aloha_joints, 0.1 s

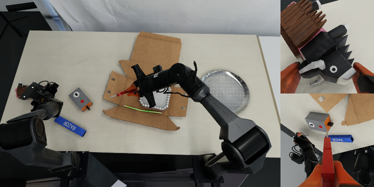R joints 26 97 -78 50 57 64, 260 43 242, 0 75 -67, -78 -41 -47, 12. L joints 11 98 -29 -59 -35 22, 309 490 69, 49 64 -59, 83 -55 9, 69. Camera -5 -2 885, 37 1 -93, 2 -100 0
[0.193, 1.715, -0.502, -1.033, -0.602, 0.382, 0.69, 0.455, 1.697, -1.364, 0.876, 1.000, 1.110, 0.12]

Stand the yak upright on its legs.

[0.199, 1.703, -0.497, -1.018, -0.604, 0.374, 0.28, 0.455, 1.697, -1.364, 0.876, 1.000, 1.110, 0.00]
